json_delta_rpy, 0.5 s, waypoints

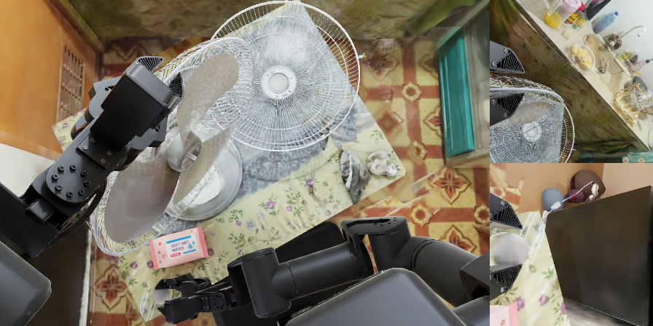R 142 318 28, 13 75 -64, 98 -17 0, 44. L 458 93 553, 61 -51 -61, -79 -49 -38, 26. Camera 231 61 1047, 15 -6 -99, -35 -94 0

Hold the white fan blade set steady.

{"right": {"position": {"x": -1.0, "y": -8.9, "z": 26.9}, "rotation": {"roll": -0.2, "pitch": 0.1, "yaw": 0.1}, "grip": 0.81}, "left": {"rotation": {"roll": 0.0, "pitch": 0.1, "yaw": -0.1}, "grip": 0.00}}
